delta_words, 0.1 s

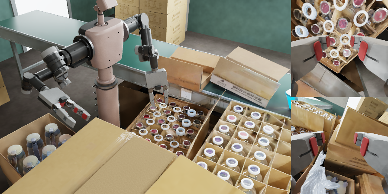R -347 977 1203, 77 35 -53, -45 -29 -84, 105. L 103 1213 1687, 15 99 -6, -98 14 -12, 77. Camera 1319, 0 56 83, 100 0 0

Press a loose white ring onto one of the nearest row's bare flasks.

R right 0 open 1 L left 14 down 26 away 2 ccw 9 tipleft 5 close 2
